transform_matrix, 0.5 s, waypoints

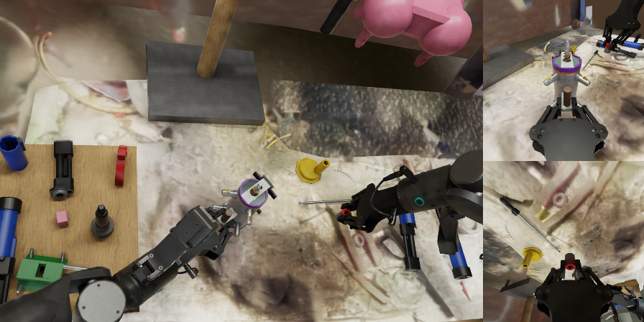R 355 -217 94, 13 24 -96, -86 50 1, 19. L 362 9 58, 56 -79 -25, -82 -57 -1, 18. Camera 154 193 707, 43 -30 -85, -11 -95 28
right matrix: -0.485 -0.864 0.134 0.355 -0.829 0.503 0.243 -0.217 -0.278 0.007 -0.961 0.094; gripper: 0.019
left matrix: 0.138 -0.820 0.556 0.362 -0.208 -0.573 -0.793 0.009 0.968 -0.006 -0.250 0.058; gripper: 0.018

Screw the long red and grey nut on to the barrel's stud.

right matrix: 0.008 -1.000 0.010 0.369 -0.964 -0.005 0.265 -0.145 -0.265 -0.011 -0.964 0.167; gripper: 0.000
left matrix: 0.134 -0.814 0.565 0.362 -0.211 -0.581 -0.786 0.009 0.968 -0.013 -0.249 0.058; gripper: 0.000
